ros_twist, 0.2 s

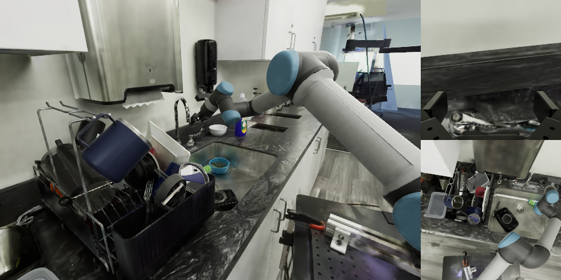R 932 -290 131, 71 -10 -69, -14 -99 1, 82. Camera 242 564 432, 54 -77 -35, -82 -57 -1

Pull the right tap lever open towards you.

twist: {linear: {x: 0.034, y: -0.005, z: -0.038}, angular: {x: 0.00, y: 0.00, z: 0.00}}
gripper: {position: 0.082}
